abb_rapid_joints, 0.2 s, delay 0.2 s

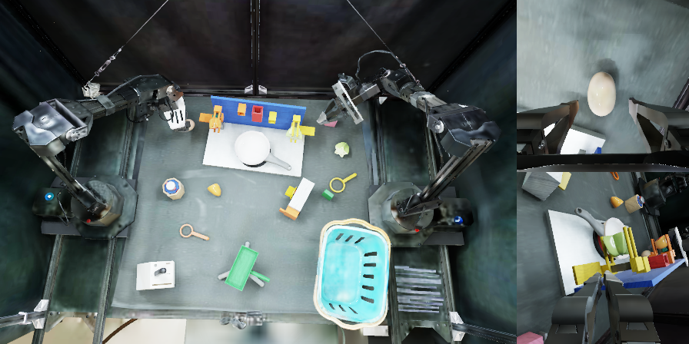R joints -77 13 27 62 78 -9, 264 -206 139, -34 79 -51, 29 60 75, 0. L joints 53 12 22 1 56 -145, 293 238 54, 0 1 -100, 96 28 1, 61. Camera -192 -20 1043, 30 0 -95, 3 -100 1
T_ROB_R: MoveAbsJ [-76.8,12.6,26.9,61.8,77.7,-9.0], vmax, fine, tool0;
T_ROB_R: g_MoveTo 0.0;
T_ROB_L: MoveAbsJ [52.7,11.8,21.9,0.9,56.1,-145.0], vmax, fine, tool0;
T_ROB_L: g_MoveTo 61.4;

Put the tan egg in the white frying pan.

T_ROB_L: MoveAbsJ [53.1,15.3,23.9,0.7,51.2,-145.7], vmax, fine, tool0;
T_ROB_L: g_MoveTo 61.6;
